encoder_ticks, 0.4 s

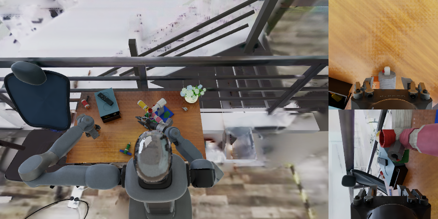R joints -51 70 -8 123 119 -5 45, 418 136 184, 52 78 -34, -25 -24 -94, 44. L joints -44 -3 95 -110 31 -17 62, 382 467 46, 20 16 -97, -64 77 0, 63. Camera -157 -35 1370, 48 -1 -88, -2 -100 0
1466,2839,1958,3447,3403,1990,2561,44,1544,2018,3128,796,2402,1854,2756,63

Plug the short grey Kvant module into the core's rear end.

1466,2839,1958,3447,3403,1990,2561,45,1557,2008,3139,816,2412,1853,2722,64
